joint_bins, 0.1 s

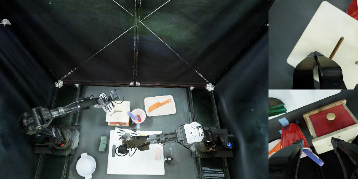R joints 6 30 -18 -33 76 -60, 58 50 131, 52 12 -85, 19 95 25, 53. L joints 32 -7 34 2 32 -2, 211 143 122, 27 -41 -87, -84 -54 -1, 0. Camera -208 9 1232, 44 -1 -90, 2 -100 1

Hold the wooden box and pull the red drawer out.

129 133 124 125 126 126 200 128 128 128 128 128 128 0
